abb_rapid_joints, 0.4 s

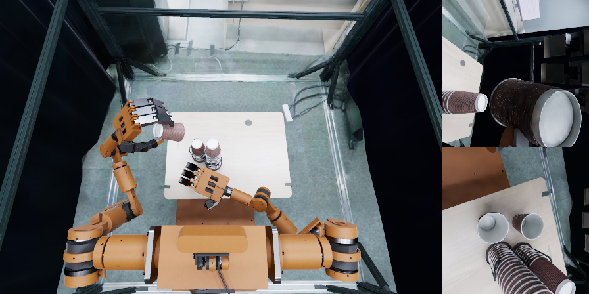R joints 104 -82 -131 -102 60 31 -49, 234 55 283, -12 -14 -98, -96 -24 15, 114, tips -127 -31 147, -224 -160 110, -202 -193 107, -175 -220 93. L joints -103 -89 -114 90 -131 -85 -101, 446 217 561, 10 -64 -76, 87 -32 38, 52, tips -131 57 132, -157 128 127, -119 143 128, -94 167 116. Camera 78 -10 1463, 32 -1 -95, 0 -100 2
T_ROB_R: MoveAbsJ [104.4,-82.5,-131.5,-102.1,59.9,31.2,-49.5], vmax, fine, tool0;
T_ROB_R: g_MoveTo 114.0;
T_ROB_R: Set_thumb [-127.4,-30.9,147.1];
T_ROB_R: Set_index [-224.3,-160.3,109.8];
T_ROB_R: Set_middle [-201.7,-192.9,106.5];
T_ROB_R: Set_ring [-175.5,-219.8,93.1];
T_ROB_L: MoveAbsJ [-103.1,-89.0,-113.9,90.1,-131.3,-84.6,-101.1], vmax, fine, tool0;
T_ROB_L: g_MoveTo 52.3;
T_ROB_L: Set_thumb [-130.7,57.1,131.6];
T_ROB_L: Set_index [-157.2,127.8,126.8];
T_ROB_L: Set_middle [-119.5,142.9,127.9];
T_ROB_L: Set_ring [-94.3,166.8,116.3];

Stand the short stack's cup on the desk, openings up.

T_ROB_R: MoveAbsJ [103.5,-81.8,-130.3,-103.6,60.9,31.5,-48.4], vmax, fine, tool0;
T_ROB_R: g_MoveTo 113.6;
T_ROB_R: Set_thumb [-127.5,-31.1,146.9];
T_ROB_L: MoveAbsJ [-103.5,-89.5,-114.6,90.0,-133.1,-85.1,-101.4], vmax, fine, tool0;
T_ROB_L: g_MoveTo 51.3;
T_ROB_L: Set_thumb [-130.9,57.1,131.6];
T_ROB_L: Set_index [-157.5,128.1,126.7];
T_ROB_L: Set_middle [-118.9,142.3,128.0];
T_ROB_L: Set_ring [-94.3,166.9,116.3];
